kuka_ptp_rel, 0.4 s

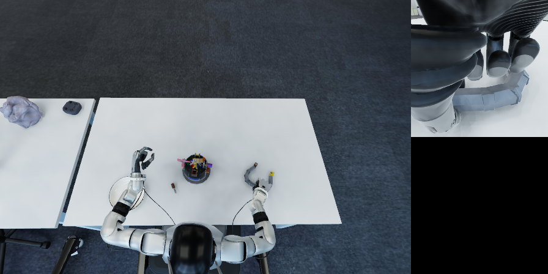R joints -10 -53 31 7 -22 40 16, 316 -295 13, 22 44 -87, 88 -48 -2, 26, tips -40 73 130, -38 113 129, -32 75 77, -47 78 73, -57 81 60. L joints -4 72 -19 -8 -34 -12 29, 352 222 278, 59 -81 3, 68 52 52, 12, tips 15 83 128, 12 109 127, 14 81 76, 29 84 75, 42 84 66. Camera -6 -28 1121, 48 2 -88, 8 -100 2

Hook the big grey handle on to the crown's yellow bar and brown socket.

R: PTP_REL {A1 0.11, A2 -0.03, A3 0.05, A4 -0.02, A5 -0.09, A6 -0.01, A7 -0.06}
R: GRIP(0.0)
R: SET_thumb({thumb_x -0.7, thumb_y 3.1, thumb_z -1.5})
R: SET_index({index_x -0.3, index_y -4.2, index_z -1.3})
L: GRIP(16.3)
